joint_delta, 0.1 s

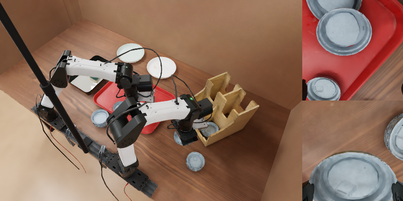R joints -28 91 67 -64 0 5, 247 -384 122, 3 -2 -100, -56 -83 0, 79. L joints -57 125 112 -71 -2 -1, 253 -121 123, 8 -7 -99, -82 -57 -2, 95. Camera -165 -501 965, 48 33 -81, 57 -82 0

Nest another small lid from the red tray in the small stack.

R355503529500502453497 L509563598477493495501
